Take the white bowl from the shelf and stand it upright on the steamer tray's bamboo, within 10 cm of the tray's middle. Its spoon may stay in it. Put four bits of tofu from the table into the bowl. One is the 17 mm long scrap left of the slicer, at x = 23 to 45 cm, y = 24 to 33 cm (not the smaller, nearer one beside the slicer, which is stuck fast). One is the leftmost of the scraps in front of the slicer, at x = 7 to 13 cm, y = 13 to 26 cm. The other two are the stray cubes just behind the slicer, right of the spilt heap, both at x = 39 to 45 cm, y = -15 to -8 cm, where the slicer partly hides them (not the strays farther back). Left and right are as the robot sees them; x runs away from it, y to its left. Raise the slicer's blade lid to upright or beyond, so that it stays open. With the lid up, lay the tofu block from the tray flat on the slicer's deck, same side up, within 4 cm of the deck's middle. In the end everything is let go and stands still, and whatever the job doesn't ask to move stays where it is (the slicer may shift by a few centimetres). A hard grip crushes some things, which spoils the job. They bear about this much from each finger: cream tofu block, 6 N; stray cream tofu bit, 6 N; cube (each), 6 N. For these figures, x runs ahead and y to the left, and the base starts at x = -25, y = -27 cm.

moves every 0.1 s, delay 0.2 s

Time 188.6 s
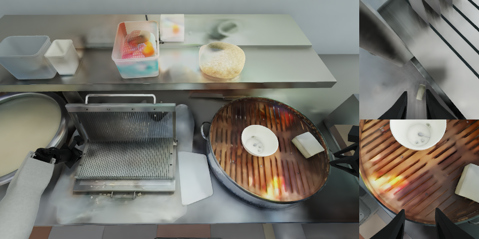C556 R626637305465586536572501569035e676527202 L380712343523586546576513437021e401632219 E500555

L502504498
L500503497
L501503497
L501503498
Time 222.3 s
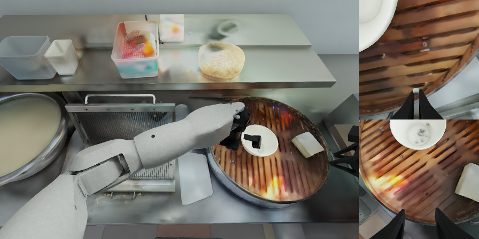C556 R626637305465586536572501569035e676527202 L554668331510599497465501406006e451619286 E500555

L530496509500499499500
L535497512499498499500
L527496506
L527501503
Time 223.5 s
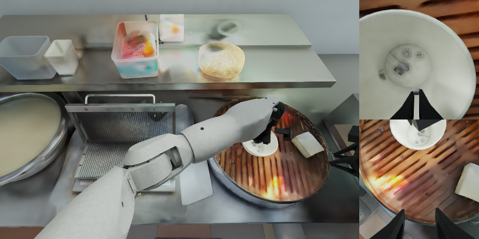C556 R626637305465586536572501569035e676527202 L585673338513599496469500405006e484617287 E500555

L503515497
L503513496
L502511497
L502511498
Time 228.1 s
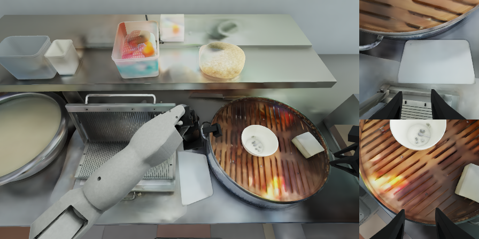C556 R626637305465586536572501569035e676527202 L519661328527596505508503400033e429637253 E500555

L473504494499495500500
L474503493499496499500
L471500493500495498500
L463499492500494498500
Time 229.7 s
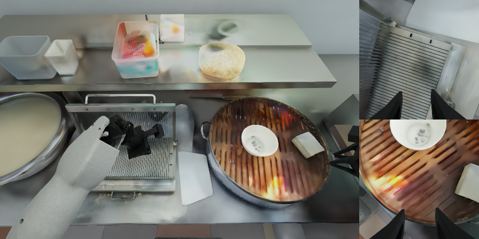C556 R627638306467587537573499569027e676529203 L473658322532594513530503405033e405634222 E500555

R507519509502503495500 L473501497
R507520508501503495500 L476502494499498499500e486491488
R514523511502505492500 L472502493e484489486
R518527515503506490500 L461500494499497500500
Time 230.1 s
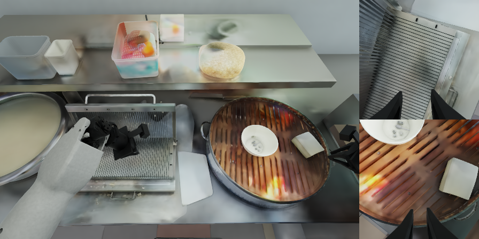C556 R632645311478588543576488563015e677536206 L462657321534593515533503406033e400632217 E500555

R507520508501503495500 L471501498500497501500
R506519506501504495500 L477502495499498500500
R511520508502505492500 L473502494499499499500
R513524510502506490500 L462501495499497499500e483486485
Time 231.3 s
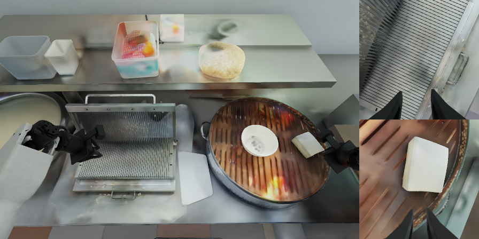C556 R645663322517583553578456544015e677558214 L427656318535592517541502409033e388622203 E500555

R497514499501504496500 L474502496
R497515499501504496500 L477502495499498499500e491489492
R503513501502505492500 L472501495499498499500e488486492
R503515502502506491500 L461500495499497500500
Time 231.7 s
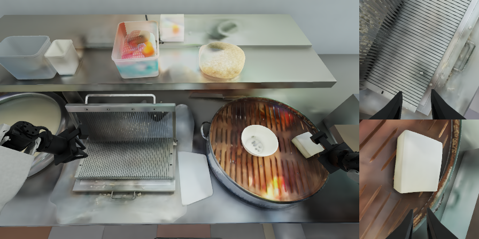C556 R647667324530578555576446536015e676565216 L415655317536591519544501410033e385618200 E500555

R497515499500503496500 L471499498
R497515499501503495500 L476501496500498499500
R504513501502505491500 L472501495500498499500
R504516502502506491500 L462501495499497499500e490486494
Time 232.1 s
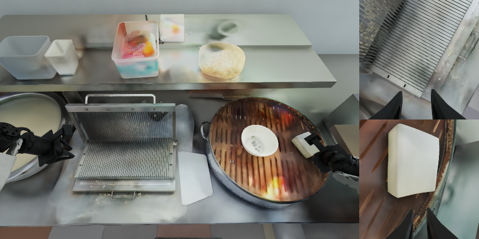C556 R648670325540573555572438530015e674571218 L403654317535592520547502412033e382614198 E500555

R496515499501504496500 L475501497e489486497
R496509498 L474500497499498500500
R500504498 L469498497
R502501499 L464500496499497499500
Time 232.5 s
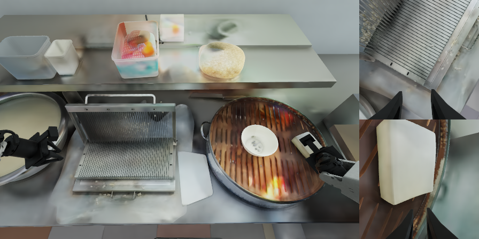C556 R649675326550567554568430524015e672579220 L391654316536591521549501413033e379611197 E500555

L475501496
L481500497e492488498
L482499497e491486498
L480499497
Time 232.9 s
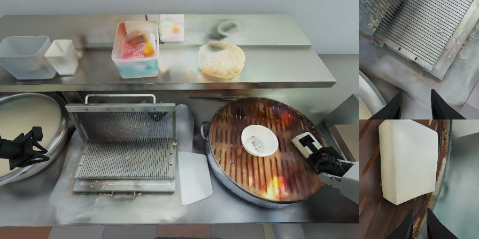C556 R649675326550567554568430524015e672579220 L381654315537590521551499414033e378608196 E500555

L482499498
L488500499
L491500498
L492499499500499500500e495492498
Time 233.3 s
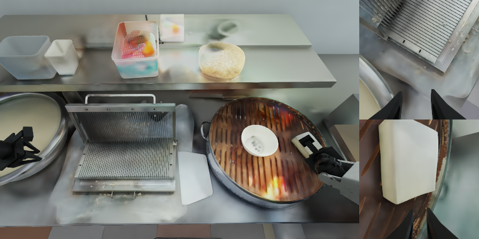C556 R649675326550567554568430524015e672579220 L374654314536591522552500414033e375605196 E500555

L492499499e494491498
L490500498
L491499499
L494500499
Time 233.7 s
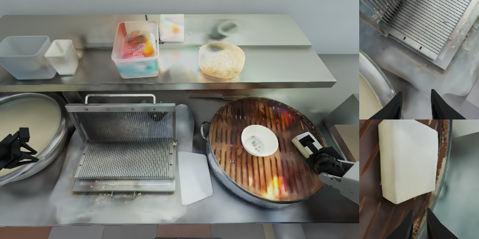C556 R649675326551567554568430524015e672579220 L371654313536591522552500415033e374603196 E500555

L497500500
hold
hold
hold
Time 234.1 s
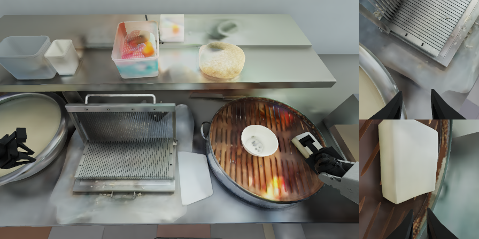C556 R649675326551567554568430524015e672579220 L370654313536591522552500415033e374603196 E500555

R503507499
R507513497
R509520498
R507523501
R507519504
R507513506
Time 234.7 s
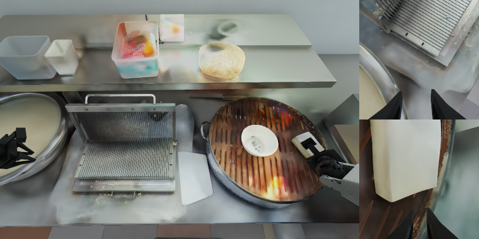C556 R654681325552567553567429524015e671581220 L369654313536591522552500415033e374603196 E500555

R502506511
R496502516
R489501519
R488499522
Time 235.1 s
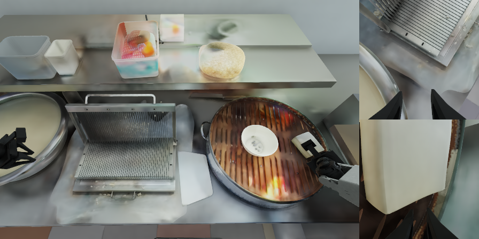C556 R657685326552567552567430524015e670584222 L369654313536591522552500415033e374603196 E500555

R489499521
R490499522
R489499522
R488499522
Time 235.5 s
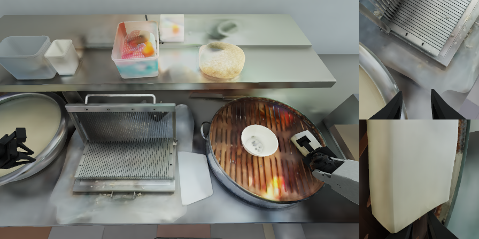C556 R655686331552568552566429525015e668587224 L369654313536591522552500415033e374603196 E500555

R488499522
R488499522
R488499522
R488499522
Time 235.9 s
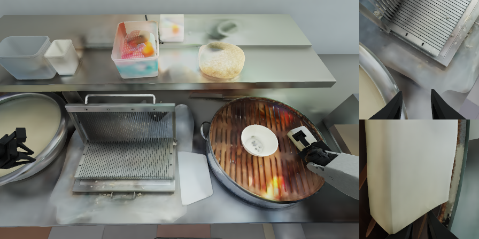C556 R653686338552567552566429525015e666591228 L369654313536591522552500415033e374603196 E500555

R488499522
R488499522
R491492511
R495485501
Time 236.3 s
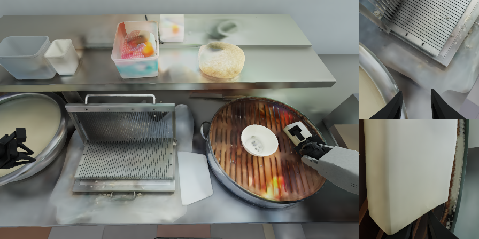C556 R651686345552567552566429525015e664594231 L369654313536591522552500415033e374603196 E500555

R499472497e511479497
R503462500e513474497
R504470504
R501483508
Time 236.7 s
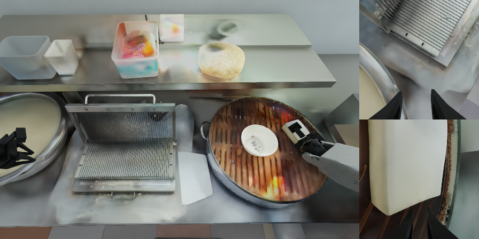C556 R649680344551569552568431525015e665592231 L369654313536591522552500415033e374603196 E500555

R498498503
R496501501
R496502500
R497502500
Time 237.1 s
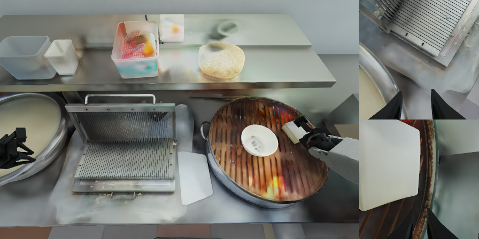C556 R650673346551567554567430523015e667587231 L369654313536591522552500415033e374603196 E500555

R497501500
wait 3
R493488504498500503500
R487476508496500505500
R487471514495501509540
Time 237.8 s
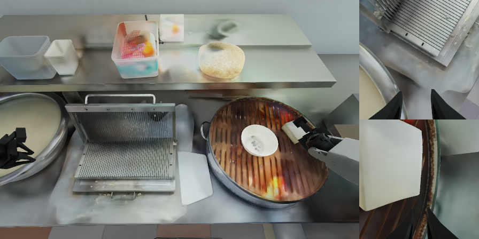C556 R649674345551569552568431525015e667587232 L369654313536591522552500415033e374603196 E500555

R495464524496502510540
R501473522494502512540
R503482519492502514534
R503493515490503516522e503470524
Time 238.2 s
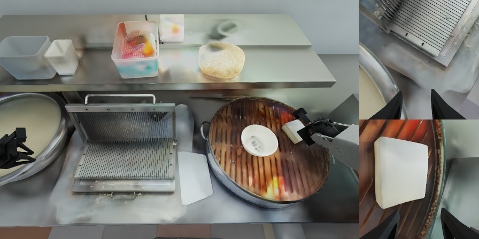C556 R643664351540580545577444530060e667584235 L369654313536591522552500415033e374603196 E500555

R502495518488503519509e501470528
R502499519486504522500e499470531
R502499521485504525500e497471534
R502500523484505527500e495473536
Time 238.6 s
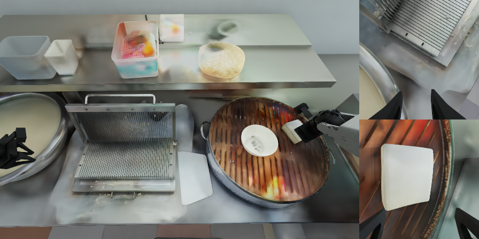C556 R643667351531588537584457534081e668579240 L369654313536591522552500415033e374603196 E500555

R501503523483505529500e492477539
R499505522484505528500e490482538
R501504522485505526500e488488536
R502503521489504520509e489493530
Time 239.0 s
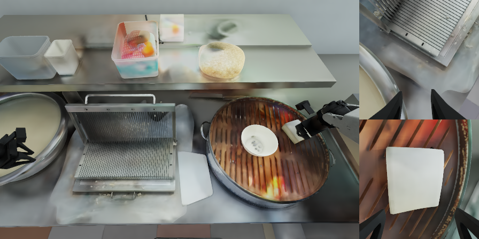C556 R643670353517595526590475536081e667575245 L369654313536591522552500415033e374603196 E500555

R503501519494503513509e491497523
R504499515499501504506
R498502506
R499507502
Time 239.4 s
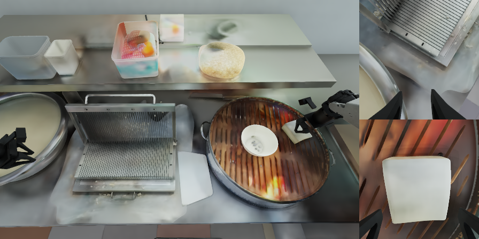C556 R644672359496599513594499533089e664573254 L369654313536591522552500415033e374603196 E500555

R500509500
R501507500
R501504500
hold
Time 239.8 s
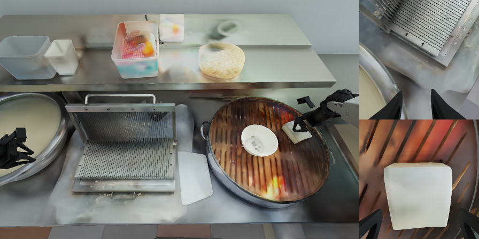C556 R643675359496599513594500534089e663574256 L369654313536591522552500415033e374603196 E500555

hold
hold
R499502502
R498505504
R497507504
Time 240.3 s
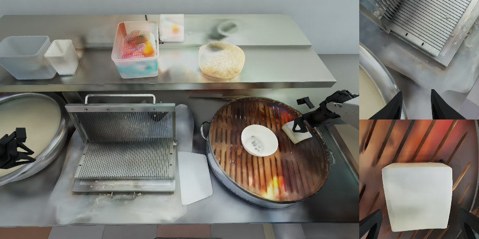C556 R643675359496599513594499534089e662574256 L369654313536591522552500415033e374603196 E500555

R495507504
R497512502
R499517501
R500521498
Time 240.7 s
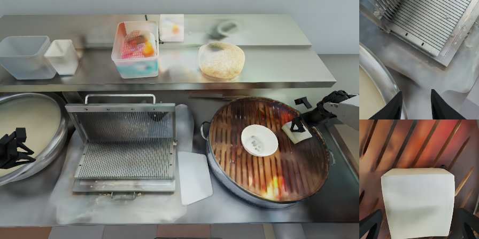C556 R642678361496599514594499534089e661576258 L369654313536591522552500415033e374603196 E500555

R500522497
R499514499500500500491
R499505500500500500491
R500500501500500500494
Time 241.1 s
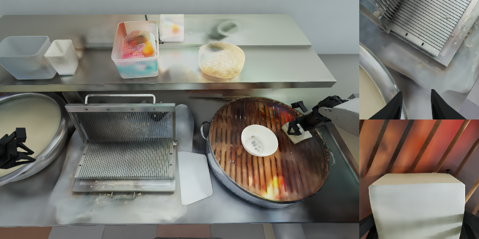C556 R642685360496599513594499534086e659579259 L369654313536591522552500415033e374603196 E500555

hold
hold
hold
hold
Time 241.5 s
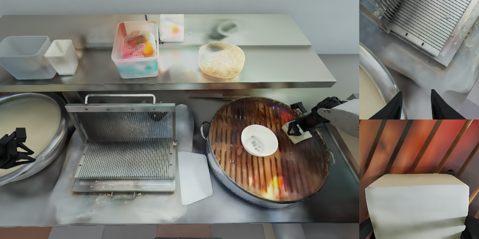C556 R642685360496599513594500534082e659579259 L369654313536591522552500415033e374603196 E500555

R500494501
R500489501
R501484499
R501479499
R503472503
R505468505
R504467506
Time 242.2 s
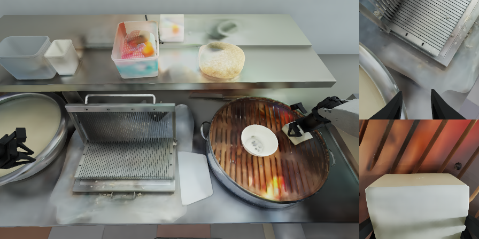C556 R641683358496599511594500535082e660577258 L369654313536591522552500415033e374603196 E500555

R503467505
R503478504
R502484506
R502492504
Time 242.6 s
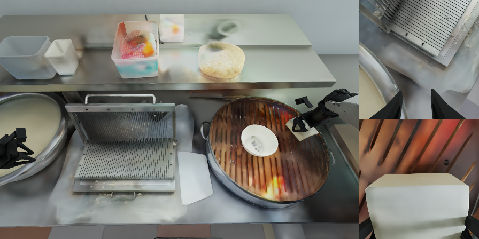C556 R641674358496599511594500535082e663573256 L369654313536591522552500415033e374603196 E500555

R502495503
R502495503
R502495503
R502495502
R502496502
R501498501
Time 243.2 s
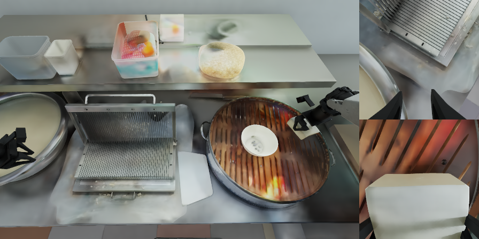C556 R642672359496599512594500534082e663572256 L369654313536591522552500415033e374603196 E500555

hold
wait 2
R485497498
R470493496
R459488497
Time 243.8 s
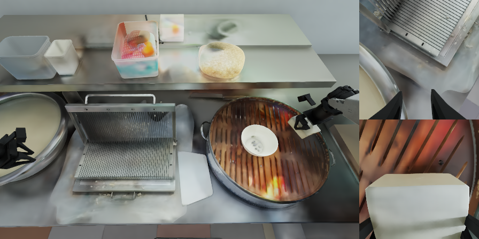C556 R642671359497599513594499534082e663571256 L369654313536591522552500415033e374603196 E500555

R470488502
R472488503
R471491498
R463491495
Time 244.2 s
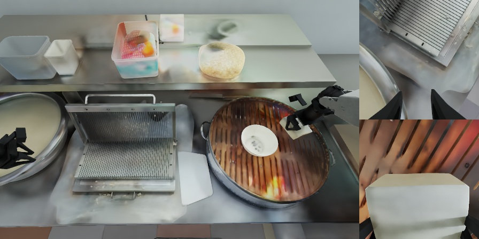C556 R629667358496599513594499533082e663567258 L369654313536591522552500415033e374603196 E500555

R471495497
R470492500
R469492498
R462492495
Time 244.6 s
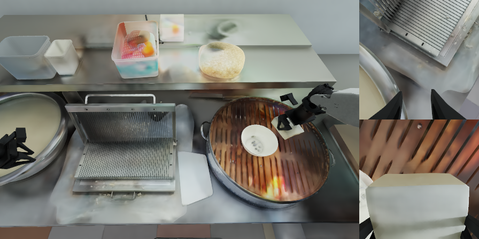C556 R618665356497599512594499533081e662565261 L369654313536591522552500415033e374603196 E500555

R470495497
R469497498
R467497497500498500500
R462498495
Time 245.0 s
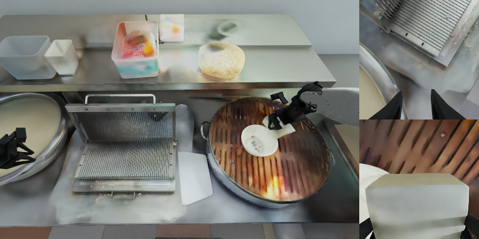C556 R607662354496599512594500534081e661564263 L369654313536591522552500415033e374603196 E500555

R469500495
R468501495500497501500e493514506
R467501495e492517506
R463504492500497500500
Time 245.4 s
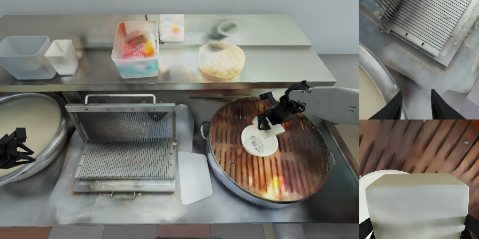C556 R594660354496599513593499536081e658566267 L369654313536591522552500415033e374603196 E500555

R468509488498496501500
R468506491499497501500
R467502496500498500500e488515510
R463502496500497500500e485517512
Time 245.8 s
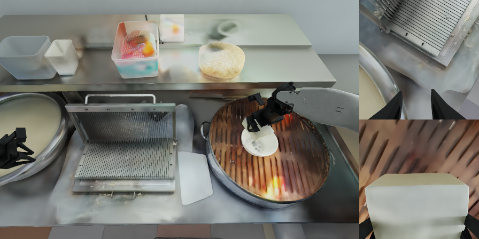C556 R582661351495599512592500539081e655571271 L369654313536591522552500415033e374603196 E500555

R468504493499497501500
R467508488498496500500
R467506492500497499500
R462502495500497500500
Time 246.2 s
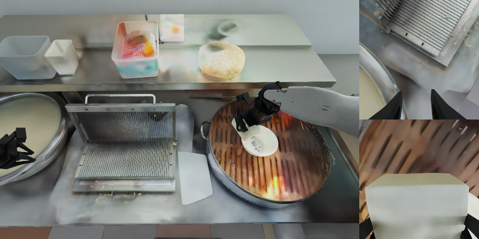C556 R570661349495599512591500542081e650574275 L369654313536591522552500415033e374603196 E500555

R467501495500497501500
R467502494500497501500
R467503494500497500500
R462503493500497500500
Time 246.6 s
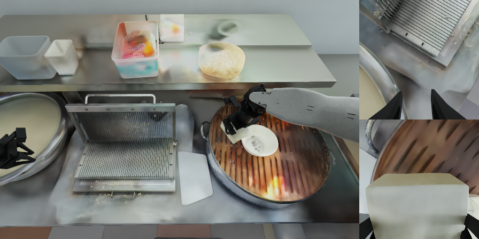C556 R558660348494599513590499544081e644576280 L369654313536591522552500415033e374603196 E500555

R469502494
R468502493499497500500
R467503494500497500500
R461503495500497500500
